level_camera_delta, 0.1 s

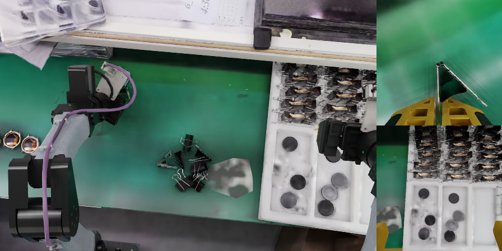R 307 733 191, 6 86 50, 100 -2 -9, 93. L -183 1020 357, 29 84 47, 86 -1 -51, 2. Camera 1046, 0 96 27, 100 0 0

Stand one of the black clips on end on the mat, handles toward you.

R500500500 L500500500500500500498
